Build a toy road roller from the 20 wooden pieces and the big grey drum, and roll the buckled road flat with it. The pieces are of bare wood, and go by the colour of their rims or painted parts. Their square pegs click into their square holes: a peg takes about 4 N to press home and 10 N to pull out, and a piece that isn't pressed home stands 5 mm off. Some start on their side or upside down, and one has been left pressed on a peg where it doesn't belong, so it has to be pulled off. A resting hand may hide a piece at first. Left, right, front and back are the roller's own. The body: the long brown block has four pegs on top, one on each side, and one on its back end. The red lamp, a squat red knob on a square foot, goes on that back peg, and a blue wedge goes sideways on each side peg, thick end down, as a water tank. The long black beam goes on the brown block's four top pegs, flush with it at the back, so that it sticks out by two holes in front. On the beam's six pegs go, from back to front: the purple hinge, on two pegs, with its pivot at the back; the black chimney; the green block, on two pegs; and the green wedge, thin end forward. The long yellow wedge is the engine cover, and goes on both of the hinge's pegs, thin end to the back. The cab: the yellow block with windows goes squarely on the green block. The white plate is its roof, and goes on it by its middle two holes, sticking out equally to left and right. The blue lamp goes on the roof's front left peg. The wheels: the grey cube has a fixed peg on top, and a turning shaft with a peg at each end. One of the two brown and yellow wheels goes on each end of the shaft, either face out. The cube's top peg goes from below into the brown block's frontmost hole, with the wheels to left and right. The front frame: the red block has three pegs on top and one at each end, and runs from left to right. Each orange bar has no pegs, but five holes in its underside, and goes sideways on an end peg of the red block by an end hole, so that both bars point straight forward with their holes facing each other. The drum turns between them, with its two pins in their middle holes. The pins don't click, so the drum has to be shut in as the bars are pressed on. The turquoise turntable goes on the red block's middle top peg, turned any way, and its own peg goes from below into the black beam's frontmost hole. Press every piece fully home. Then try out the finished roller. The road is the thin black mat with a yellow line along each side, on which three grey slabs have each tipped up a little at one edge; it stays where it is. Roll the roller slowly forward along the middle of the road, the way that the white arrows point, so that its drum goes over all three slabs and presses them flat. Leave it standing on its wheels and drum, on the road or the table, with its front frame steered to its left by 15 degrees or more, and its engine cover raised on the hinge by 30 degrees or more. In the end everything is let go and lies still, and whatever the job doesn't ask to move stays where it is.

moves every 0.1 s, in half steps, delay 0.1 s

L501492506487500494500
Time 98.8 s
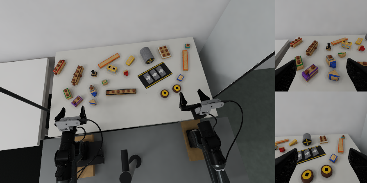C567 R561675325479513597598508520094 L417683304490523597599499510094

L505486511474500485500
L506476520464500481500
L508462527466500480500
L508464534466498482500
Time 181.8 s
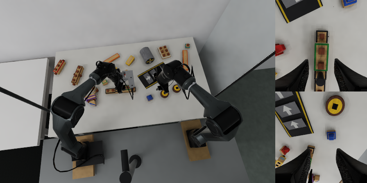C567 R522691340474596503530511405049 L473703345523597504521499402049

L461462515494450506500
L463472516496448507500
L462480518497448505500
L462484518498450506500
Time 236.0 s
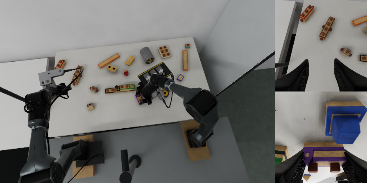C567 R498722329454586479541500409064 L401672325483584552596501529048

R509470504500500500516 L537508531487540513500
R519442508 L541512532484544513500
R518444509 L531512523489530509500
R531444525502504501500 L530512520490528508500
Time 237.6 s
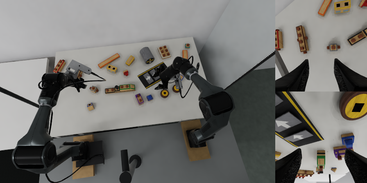C567 R523707352449586496509501400080 L419677339497591542589521460048

R580482546503524499500 L541510508492532509500
R578482542503524499500 L542510506490532508500
R552486527501514498500 L548512508490534508500
R528488512501506498500 L552514508489540509500
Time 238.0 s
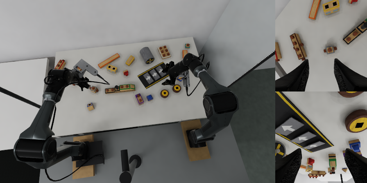C567 R535706359449586503495501400080 L425678342500592539580524444048

R511490502 L558516507491544511500
R507492500 L562516505491546511500
R508492503 L564516501491546511500
R506492502 L562516500491546511500
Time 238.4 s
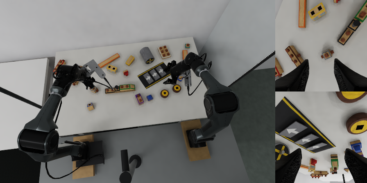C567 R537705360449586504494501400080 L434682346503594534560526424048

R506492502 L564516497491546511500
R504494501 L564516494491546511500
R503496502 L565514492489546509500
R502500501 L564514490489546509500
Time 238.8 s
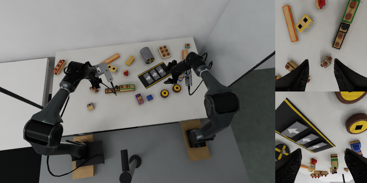C567 R537705360449586504494502400080 L443685347505595530540526412048

L564514487491548511500
L566514484492548509500
L565514481492548509500
L565514478490546508500
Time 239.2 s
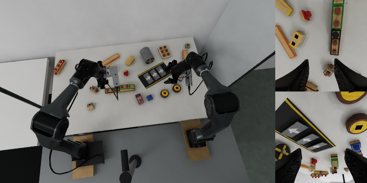C567 R537704360449586504494502400080 L453688348506597525513524404048

L564514475490546508500
L565514474490546508500
L566514469490548508500
L565512466492548509500
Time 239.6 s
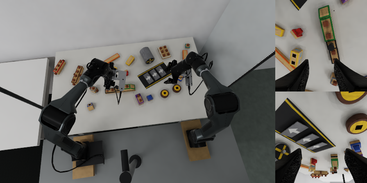C567 R537704360449586504494502400080 L463693348507598520486521403048

L565512464490548508500
L563510463490546508500
L560510460490546508500
L557510456490544508500
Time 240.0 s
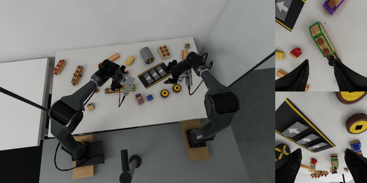C567 R537704360449586504494502400080 L475698346506599515457516411048

L553508456491544506500
L551506455491542506500
L550506454491540506500
L549504451491540506500
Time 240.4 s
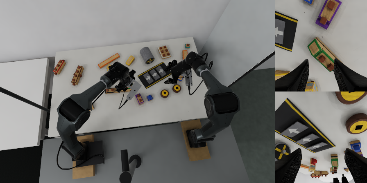C567 R537704360449586504494502400080 L484703343506599512437513423048

L546504449490540508500
L544504448490540508500
L541502448491538506500
L535498451491534506500
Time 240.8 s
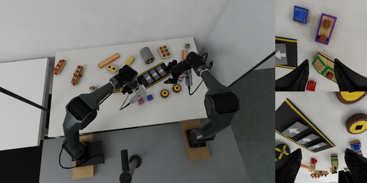C567 R537704360449586504494502400080 L491706340505599509423509437048

L525494454492528504500
L514486461492518504500
L508484462492514504500
L507482464493514503500
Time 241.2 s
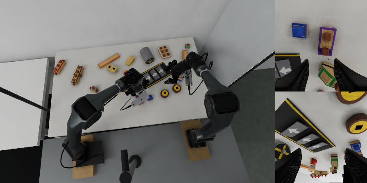C567 R537704360449586504494502400080 L497709337504600507415507448048

L507482464493514503500
L507482464493514503500
L507482464492512504500
L507482464492512504500
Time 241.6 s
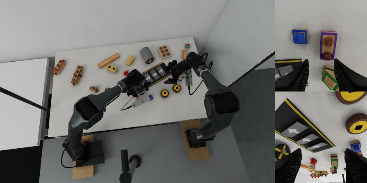C567 R537704360449586504494502400080 L499711336504600506411506454048

L504482464492510504500
L498478467493508503500
L493476471493504503500
L492474473493502503500
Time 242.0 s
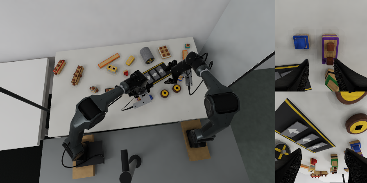C567 R537704360449586504494502400080 L501712334503600505409505458048

L492474473494502501500
L492474473494502501500
L491476477
L494480484
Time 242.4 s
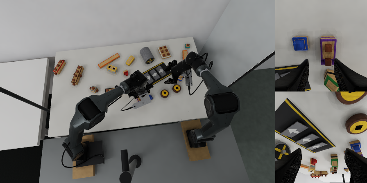C567 R537704360449586504494502400080 L500710332503600504409504459048

L495490489
L497498493
hold
hold
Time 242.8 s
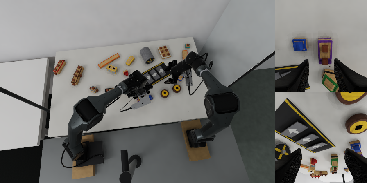C567 R537704360449586504494502400080 L500708331502600503409503459048

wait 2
L495508497496500502500
L489516491494498506500
L489532495494498506500
L493546500
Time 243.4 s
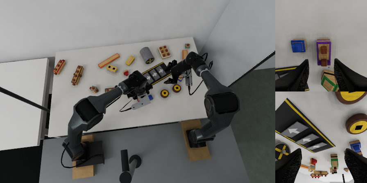C567 R537704360449586504494502400080 L499709330502600502409502459048

L495540504
L498542506
L498540506
L498540506
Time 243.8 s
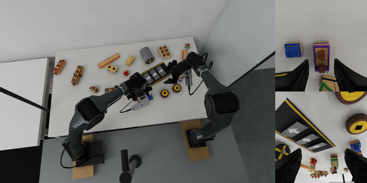C567 R537704360449586504494502400080 L499714330500600500409500459048

L498538506
L498532506
L497528508
L497528505
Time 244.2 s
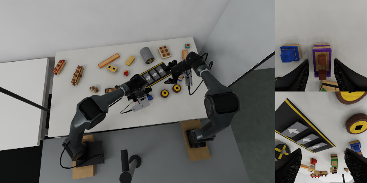C567 R537704360449586504494502400080 L499718330500600500409500459048

L497530505
L497526505
L496522507
L496520507
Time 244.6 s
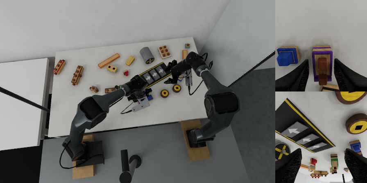C567 R537704360449586504494502400080 L499720330500600500409500459048

L496518507
L497516505
L495514504
L496512507
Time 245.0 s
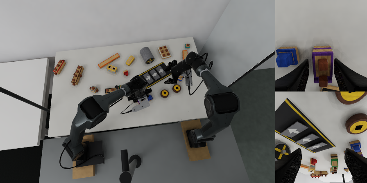C567 R537704360449586504494502400080 L499720330500600500409501459048

L496512507500498500460
L496512507500498500460
L497510505500498500467
L496510502500498500470
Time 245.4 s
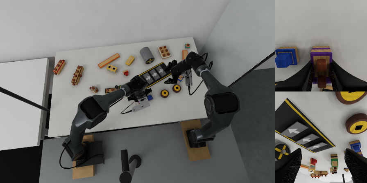C567 R537704360449586504494502400080 L499721330500600500409500459031

L497508501500500500470
L497508501500500500470
L497508501
L497508501
L497508501
L497510501
L497508501
L497508501
L497508501
L497508501
L496474499
L494440498499498502490
L483416518502484497490
L476396537507470490490
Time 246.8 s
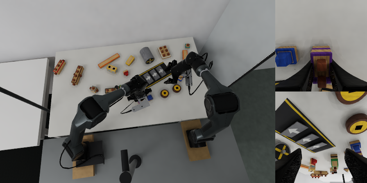C567 R537704360449586504494502400080 L498719330500600500409499458031

L467394550513460484490
L462400554514456483490
L460404550512454482490
L458404549512454482490
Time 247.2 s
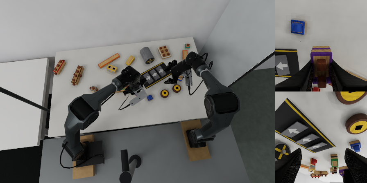C567 R537704360449586504494502400080 L492705338506600506420508441031

L459404545513454480490
L457402543513454480490
L454410541513454480490
L449416538513452480490
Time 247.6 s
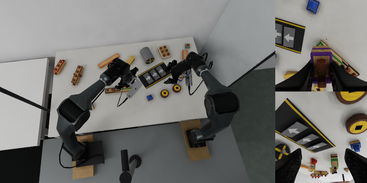C567 R537704360449586504494502400080 L484693345511598513438517423031

L450448529508456484490
L449482519503460488490
L456508512499466490490
L465518510499470490490
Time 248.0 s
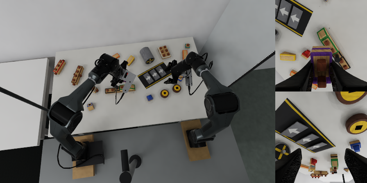C567 R537704360449586504494502400080 L473688348512598517460520410031

L470516509501474491490
L473514508503476492490
L472512506503476492490
L472512506502476494490
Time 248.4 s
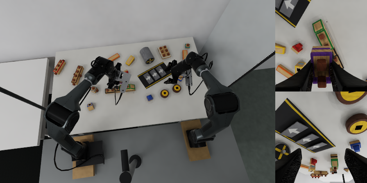C567 R537704360449586504494502400080 L468693347512598515471518406031

L472514506502476494490
L471514505502474494490
L472516503502474494490
L472516503502476494490
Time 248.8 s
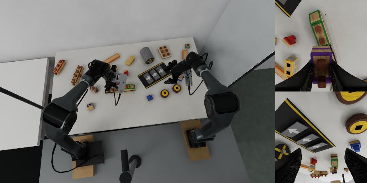C567 R537704360449586504494502400080 L463697346511598514483516403031

L473516501502476494490
L471516500502476494490
L472516498502476494490
L471518497502476494490
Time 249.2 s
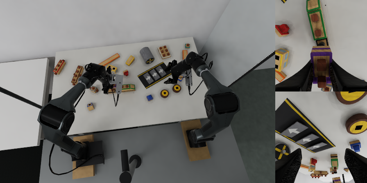C567 R537704360449586504494502400080 L457702344510599513495514401031

L472518496502476494490
L473518497501476496490
L483510501502482497490
L492510504502488497490
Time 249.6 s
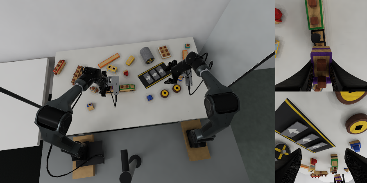C567 R537704360449586504494502400080 L451706341509599512507511401031

L497512508505492496490
L499514509505494496490
L499516509504494498490
L501516510504494498490
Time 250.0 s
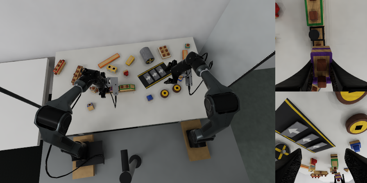C567 R537704360449586504494502400080 L450708341510599512510512401031

L500516507501494498490
L500520507501494498490
L500516507
L502512508
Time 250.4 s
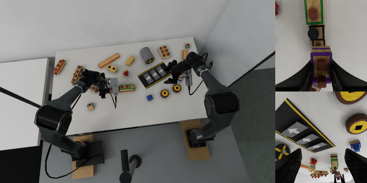C567 R537704360449586504494502400080 L450710341510599513511512401031

L502508508
L502506508
L502506508
L503504507
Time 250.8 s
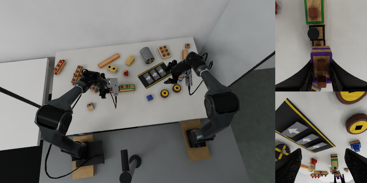C567 R537704360449586504494502400080 L450711341510599513512512401031

L501502506
L502500504
hold
hold
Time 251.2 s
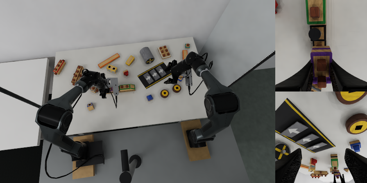C567 R537704360449586504494502400080 L450711341510599513513512402031

hold
L501502503
L502506504
L502508504
L501508503
L500508500
L500508500
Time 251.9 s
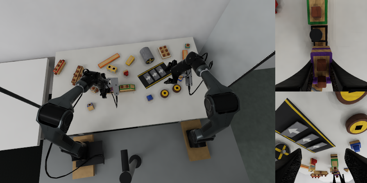C567 R537704360449586504494502400080 L450713342510598514513513402031

L499510497
L498512496
L499510494
L499510494
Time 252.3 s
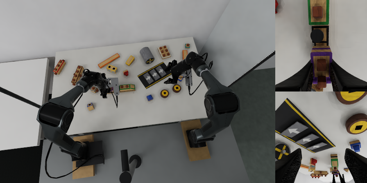C567 R537704360449586504494502400080 L450714342510598514514513402031

L499508494
L499506494
L499506494
L499506494
L499506494
L498506496
L498506496
L498506496
L501502496
L504498498
L506500499
L504500501
L505500503
L508500506
L508500506
